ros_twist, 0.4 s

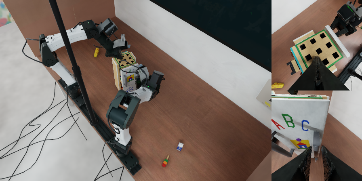R 327 -1 187, 22 90 -38, 97 -23 1, 25. L 294 116 286, 41 -40 -82, -70 -71 0, 0. Camera -168 -549 1070, 38 44 -81, 76 -65 0

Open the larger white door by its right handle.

right_twist: {linear: {x: 0.002, y: 0.002, z: 0.002}, angular: {x: 0.01, y: -0.02, z: 0.00}}
right_gripper: {position: 0.024}
left_twist: {linear: {x: -0.001, y: 0.001, z: 0.001}, angular: {x: 0.00, y: 0.00, z: 0.00}}
left_gripper: {position: 0.000}
